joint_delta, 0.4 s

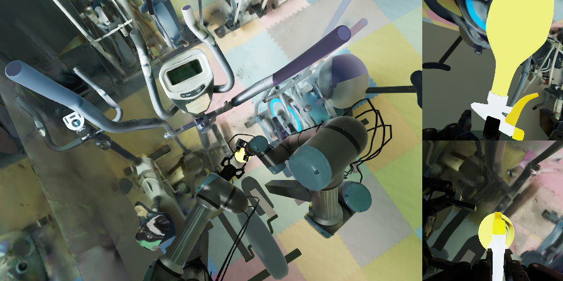R joints 98 -50 136 -175 -90 -205, 381 -195 844, 0 0 -100, 54 -84 0, 16. L joints 27 10 86 -276 -99 -14, 373 -145 809, 31 -95 0, 92 30 -24, 88. Camera 357 71 2074, 16 -10 -98, -52 -85 0

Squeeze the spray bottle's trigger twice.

R500500502497500645484 L503510474518497646499
